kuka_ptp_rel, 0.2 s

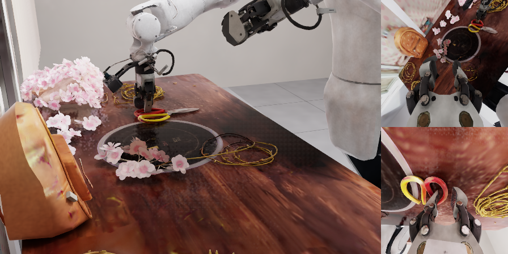R joints -45 -36 37 -72 -22 11 72, 414 -406 13, 3 2 -100, 4 -100 -2, 29. L joints 59 -53 -45 -140 61 6 -67, 352 14 297, 59 -56 -58, -79 -56 -25, 35. Camera 747 725 438, -36 -85 -38, -92 39 0

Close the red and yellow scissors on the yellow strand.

R: PTP_REL {A1 0.29, A2 0.94, A3 0.36, A4 -1.64, A5 0.39, A6 0.64, A7 1.12}
R: GRIP(30.3)
L: GRIP(36.2)
